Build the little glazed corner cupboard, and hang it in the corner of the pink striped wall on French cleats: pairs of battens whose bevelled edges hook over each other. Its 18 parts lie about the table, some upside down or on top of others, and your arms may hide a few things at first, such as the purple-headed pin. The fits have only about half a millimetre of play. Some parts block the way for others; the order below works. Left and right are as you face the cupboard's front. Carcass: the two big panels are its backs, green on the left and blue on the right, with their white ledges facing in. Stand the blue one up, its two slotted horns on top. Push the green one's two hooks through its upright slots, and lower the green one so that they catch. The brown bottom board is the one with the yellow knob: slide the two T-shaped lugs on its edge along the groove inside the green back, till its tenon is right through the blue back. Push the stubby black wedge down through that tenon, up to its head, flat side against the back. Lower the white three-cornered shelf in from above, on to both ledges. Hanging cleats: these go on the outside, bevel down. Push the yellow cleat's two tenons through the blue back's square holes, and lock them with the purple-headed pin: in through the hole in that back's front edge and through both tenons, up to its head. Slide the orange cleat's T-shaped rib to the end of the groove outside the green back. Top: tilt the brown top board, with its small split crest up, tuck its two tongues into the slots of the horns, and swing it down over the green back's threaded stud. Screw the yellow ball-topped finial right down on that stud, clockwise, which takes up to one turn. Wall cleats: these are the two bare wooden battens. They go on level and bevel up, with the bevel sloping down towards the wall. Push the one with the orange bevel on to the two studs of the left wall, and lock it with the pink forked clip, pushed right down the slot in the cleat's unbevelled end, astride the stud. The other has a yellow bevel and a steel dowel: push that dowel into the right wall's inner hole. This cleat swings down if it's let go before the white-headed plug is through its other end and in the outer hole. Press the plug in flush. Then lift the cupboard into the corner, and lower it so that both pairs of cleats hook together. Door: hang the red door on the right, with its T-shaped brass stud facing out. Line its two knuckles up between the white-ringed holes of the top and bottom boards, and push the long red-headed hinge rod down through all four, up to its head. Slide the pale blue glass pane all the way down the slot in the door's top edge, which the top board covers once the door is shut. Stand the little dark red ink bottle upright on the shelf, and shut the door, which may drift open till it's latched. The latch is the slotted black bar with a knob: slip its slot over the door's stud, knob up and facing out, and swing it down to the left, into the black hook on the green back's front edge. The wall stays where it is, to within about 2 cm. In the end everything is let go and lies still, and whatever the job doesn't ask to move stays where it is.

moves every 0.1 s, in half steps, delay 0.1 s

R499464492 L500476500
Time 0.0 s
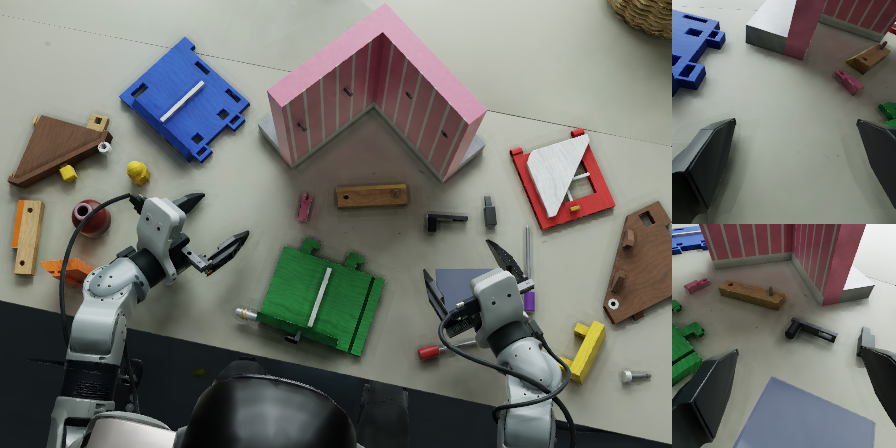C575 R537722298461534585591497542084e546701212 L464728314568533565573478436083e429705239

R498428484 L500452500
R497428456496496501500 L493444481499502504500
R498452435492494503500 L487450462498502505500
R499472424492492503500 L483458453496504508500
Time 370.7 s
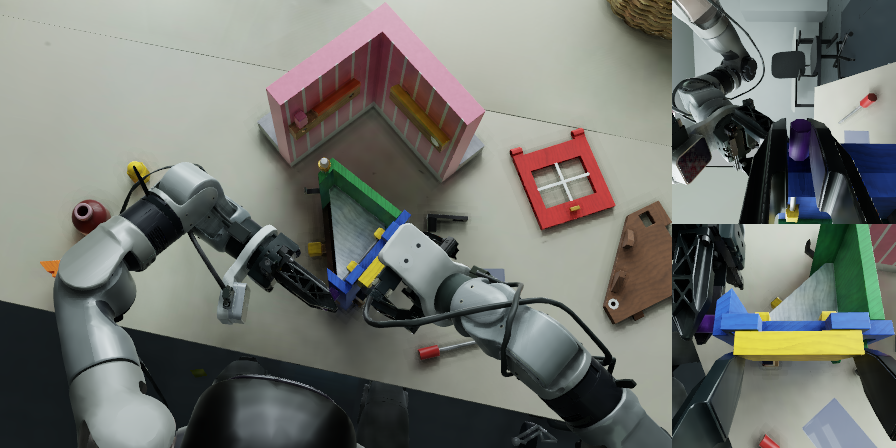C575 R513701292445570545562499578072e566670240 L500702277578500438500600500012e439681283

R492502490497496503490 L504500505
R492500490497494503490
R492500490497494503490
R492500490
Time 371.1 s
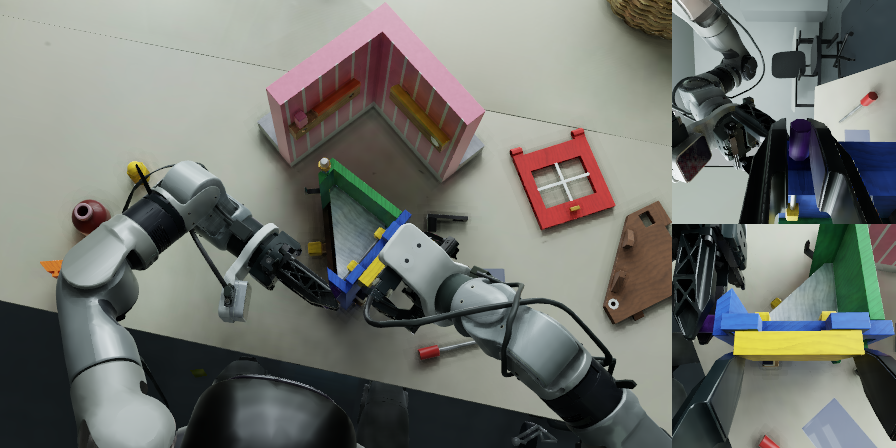C575 R513701292445570545562499578072e566670240 L500702277579500438500600500012e440680283

R492502490
R492502490
R492500490
R492500490
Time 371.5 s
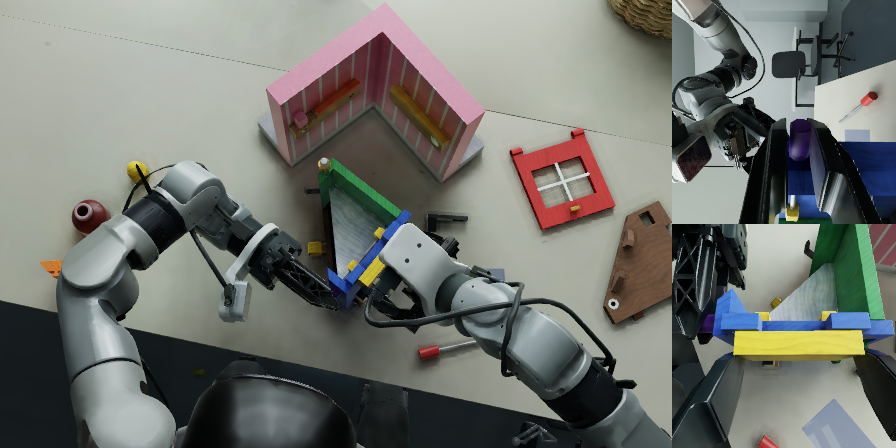C575 R513701292445570545562499578072e566670240 L500702277579500438500600500012e440680283

R492500490
R492500490
R492500490
R492500490
R492500490
R492500490 L502498506
R492500490 L505498507
R492500490 L505500507
R492500488 L502500506
R490500489496494501490 L502500506
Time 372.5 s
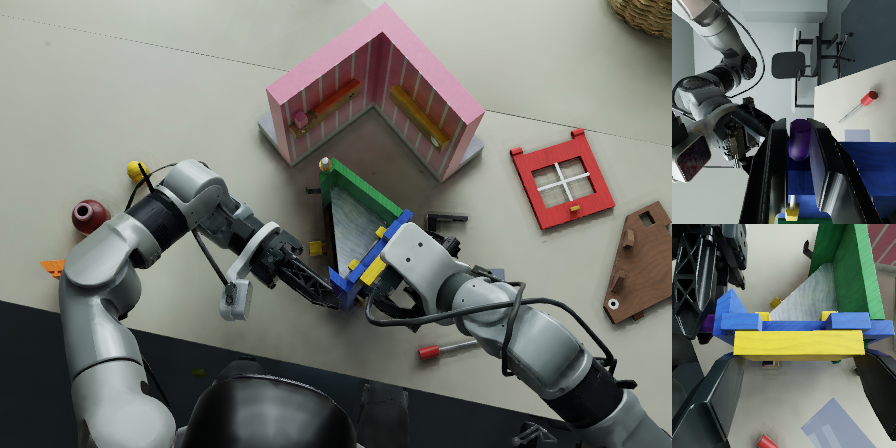C575 R514701292445570545562499578072e566670240 L500702277578500438500600499012e440680283

R490500489496494501490 L501500504
R490502489496494501490 L501500504
R489502487497494503490 L501498504
R489502487497494503490 L501498504
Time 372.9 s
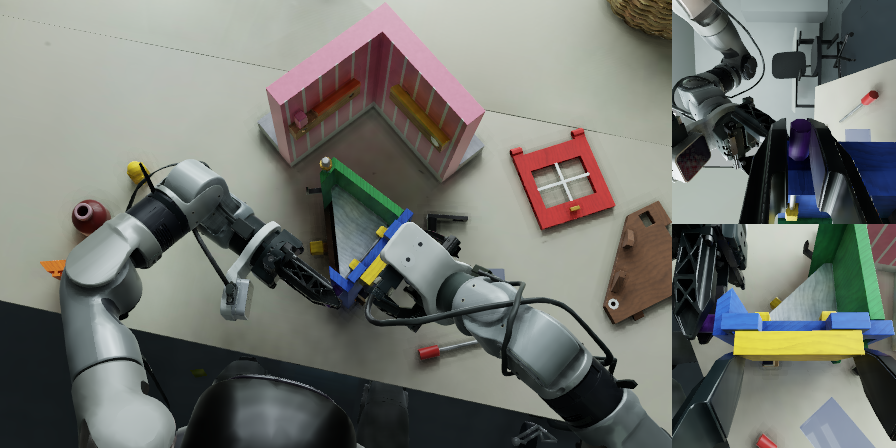C575 R514701292445570545562498578072e566670240 L500702278578500438500600500012e441680284

R489502487497494503490 L501498504
R489500487497494503490
R489502487497494503490
R489502487496494501490 L501498504
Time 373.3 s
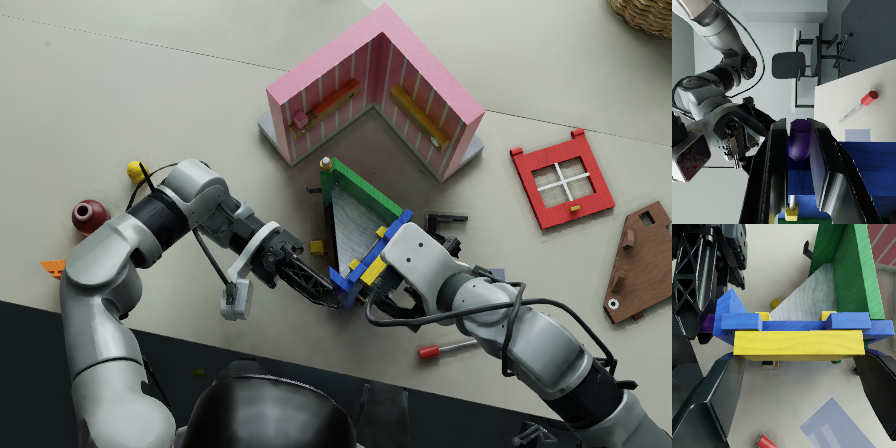C575 R514701292445570546563498578072e567670240 L500702278578500438500600500012e441680284

R490502489496494501490 L501498504
R490502489496494501490 L501498504
R490502489497494503490 L501498504
R487502488497494503490 L501498504
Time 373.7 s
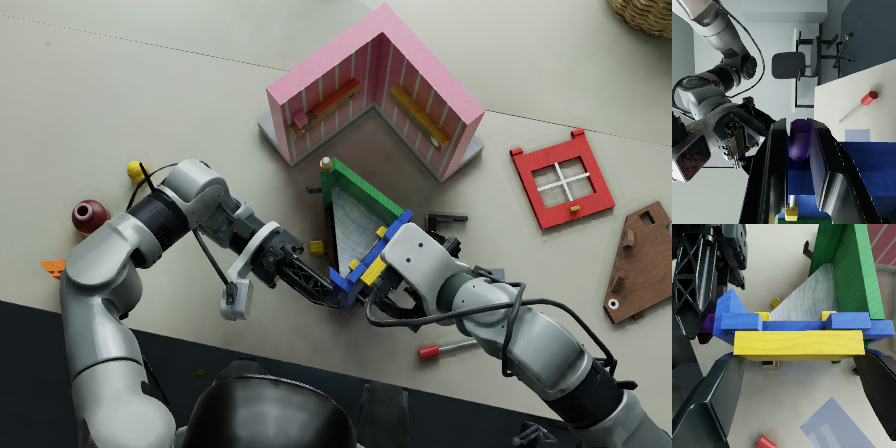C575 R514701292445570546562498578072e567670240 L500702278578500438500600500012e441680284

R490500491497494503490 L501498504499498498536
R493502492496494501490 L501498504499498498536
R497502497 L500498500497500499528
L502500495500502500508
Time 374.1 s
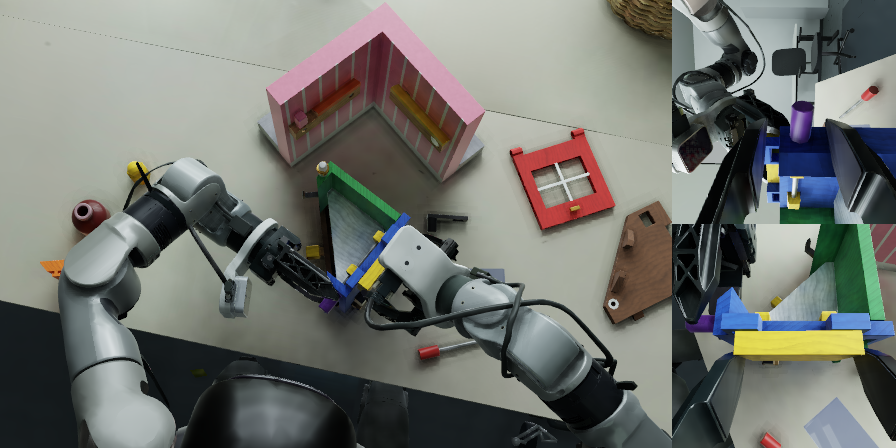C575 R513701291444571543561500580072e567670240 L500702279579500439500600500042e440680284

L492500501
L479500507
L480500509
L481496507
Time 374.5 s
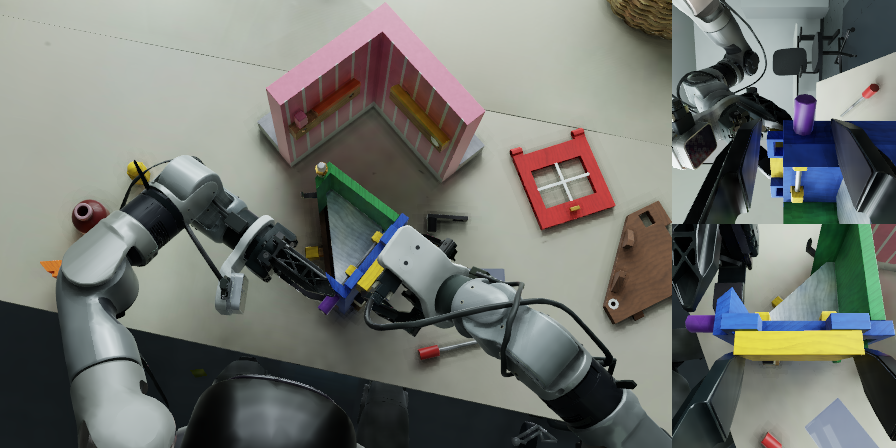C575 R513701291443571542560500580072e566670240 L499701280580500439501600501046e440679284

L484492503
L484488503e500476506
R503500503 L489494500497504503500e503480508
R503500503 L491496499494504502500
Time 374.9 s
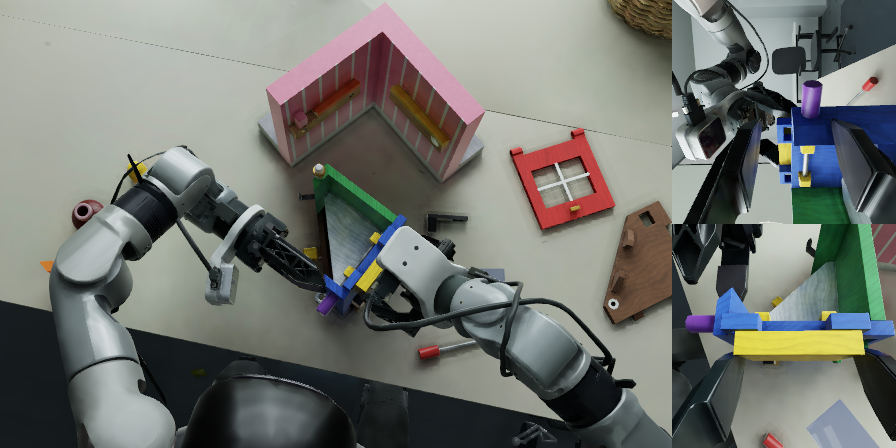C575 R512701290443571542559501580072e566670240 L496698283580501439501600504046e439676284

R503500503 L489498498492502503500
L487494500495502504500
L487494500
L489496500497504503500
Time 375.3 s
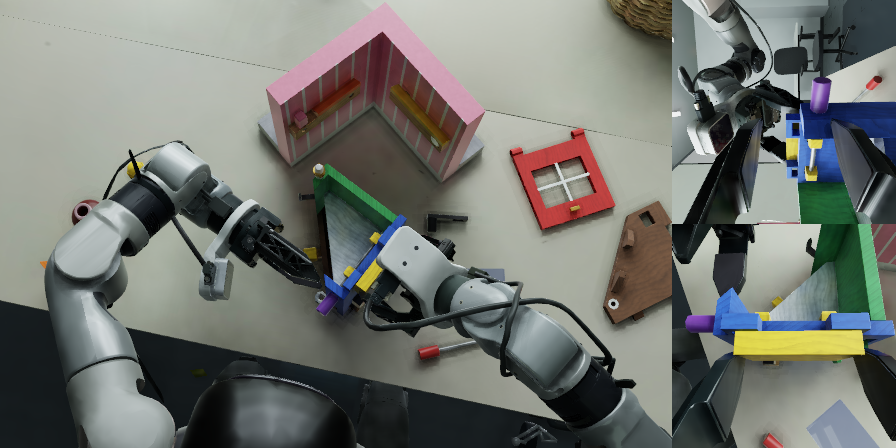C575 R512701290443571542559501580072e566670240 L495697283580500439502600502046e439674285

L493500498
L495504498
L496506495
L496506495
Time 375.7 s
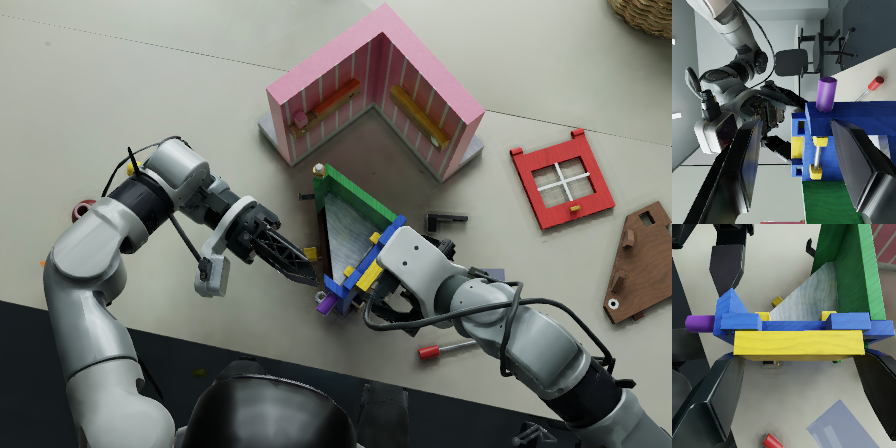C575 R512701290443570542560501580072e566670240 L494696284579500439502600502046e439673285

L496506495
L499506496
L499504496
hold
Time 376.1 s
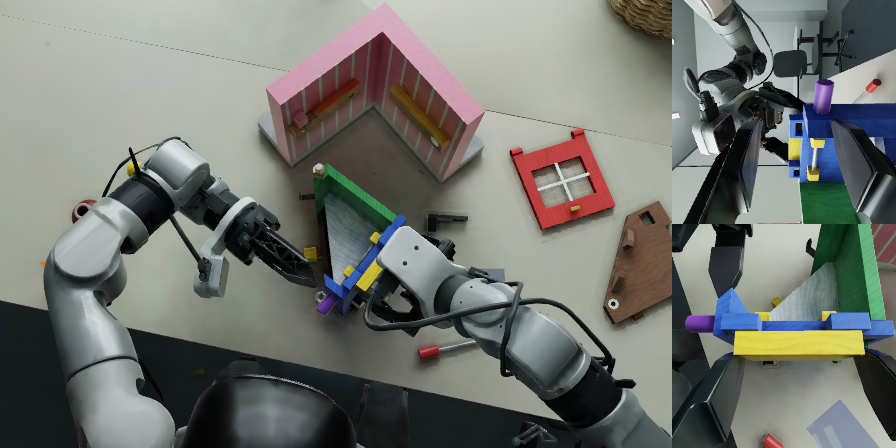C575 R512701290443570542560501580072e566670240 L494696283578500438501600501046e439673285

hold
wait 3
R500500500500500500514
R500500500500500500512
R500500500500500500511
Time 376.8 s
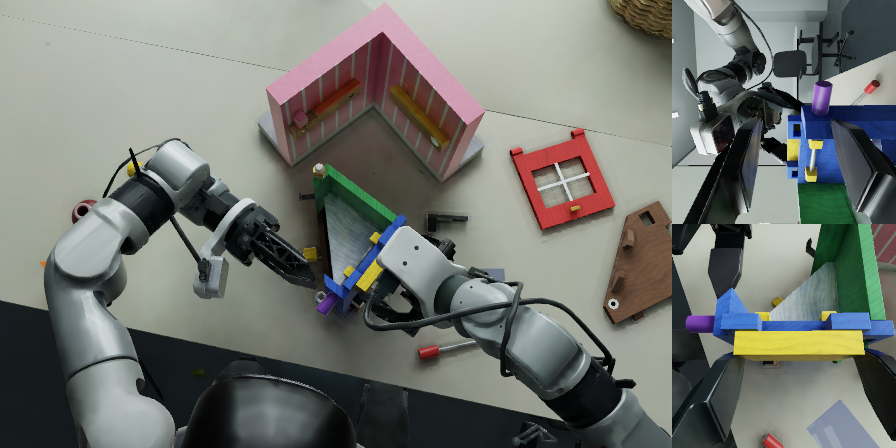C575 R512702290443571542560501580076e566670240 L494697283578500438501600501046e439673285

hold
hold
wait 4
R510484492
R522470484
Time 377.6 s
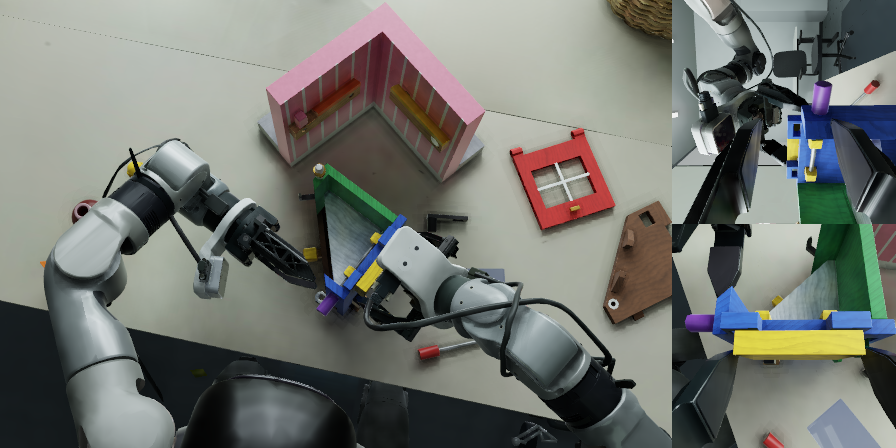C575 R513701290443571542560500580082e567669239 L494697283578500438500600501046e439673285

R528460477
R525458474
R513470483
R502482493
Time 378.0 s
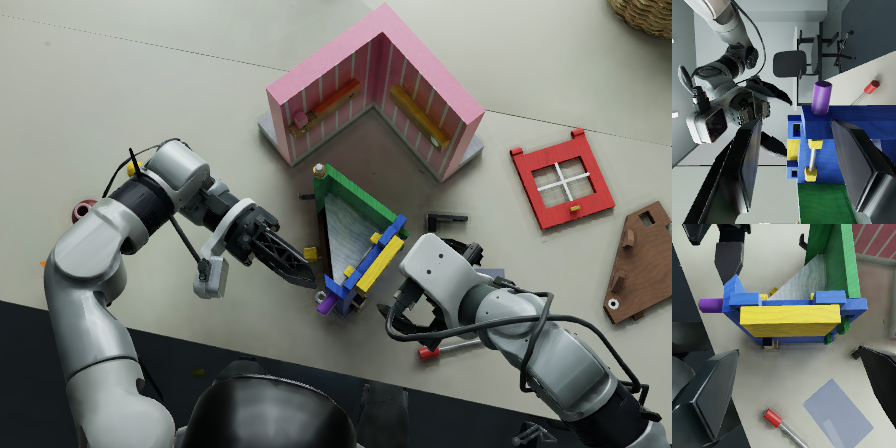C575 R518696287444571542561500579082e568664234 L494697283578500438500600501046e439673285

R496492499
hold
hold
hold
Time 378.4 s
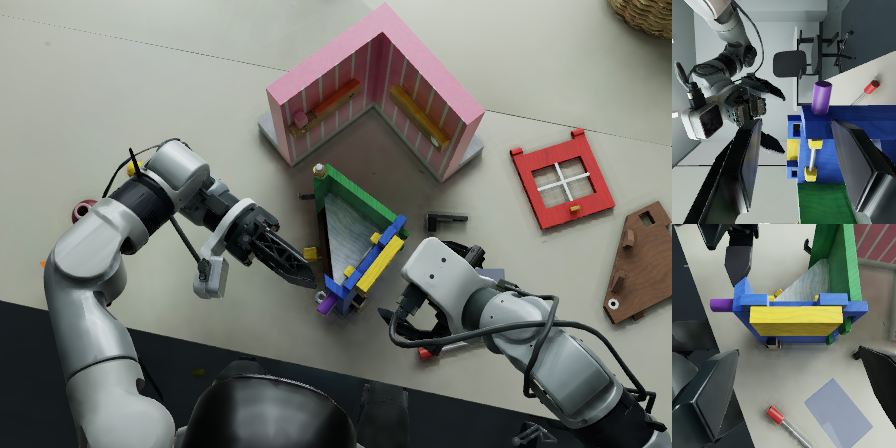C575 R518695286443571542559500581082e568663233 L494697283578500438500600501046e438673284

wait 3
L482484491506492498496
L462470482512484498500
L452446472516478492500
L459436463519480487500
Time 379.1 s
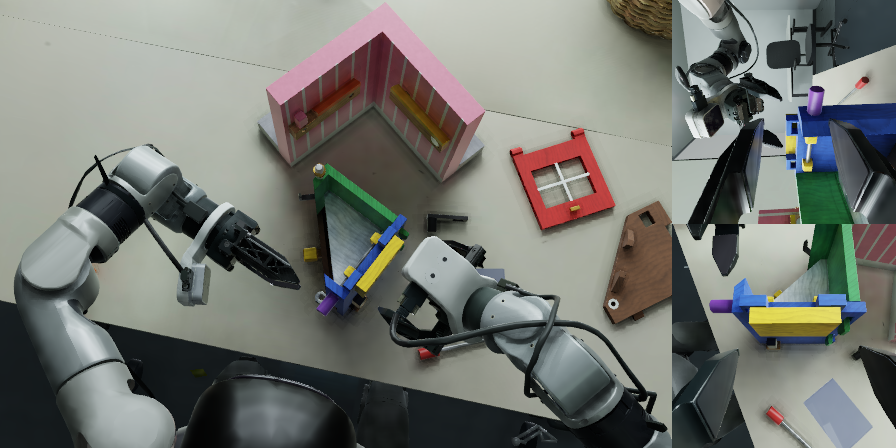C575 R518694286443570542559501580082e568663233 L487695282584506446497600507043e429670279

L459434463521480486500
L459436463521480486500
L478454474515488488500
L497472486507496491500
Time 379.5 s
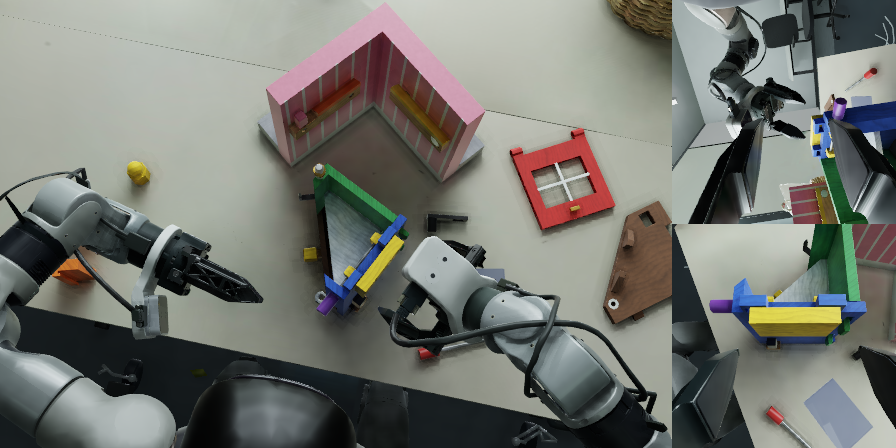C575 R518694286443570542559501580082e568663233 L479687277590508457499599516043e417664269

L507486495502502493500
L503492501
L501494502
L501494502
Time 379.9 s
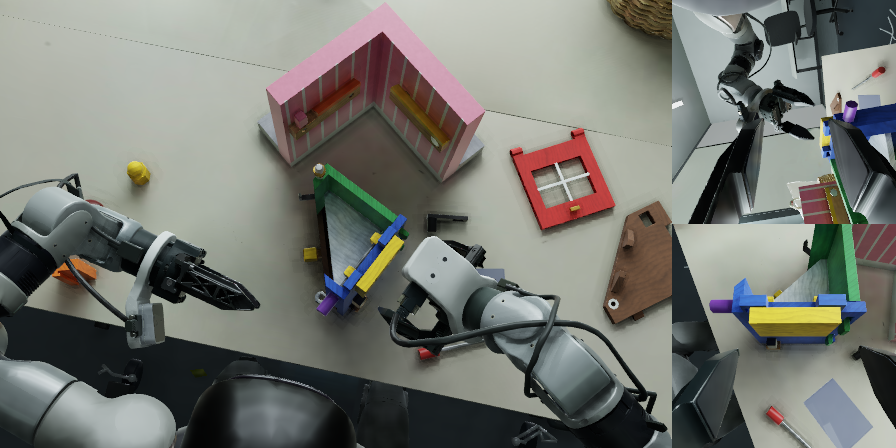C575 R518694286443570542559501580082e568663233 L479685275590507457501598518043e415662267

L501494502
hold
L503498501e500502500
L502502499e500504500
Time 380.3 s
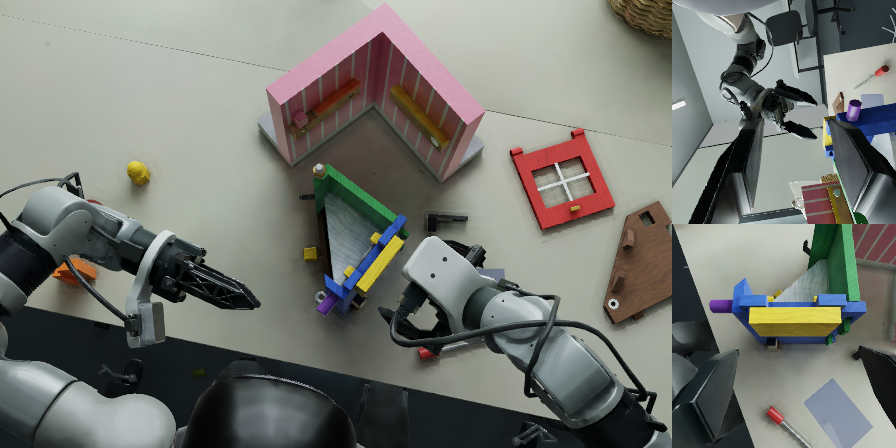C575 R518694286443570542559501580082e568663233 L479684275590506457502598519043e415662267

L501504497502502499500e500506500
L503508497e499508498
L502510495507502502500e499512498
L502514495507502502500e497514497
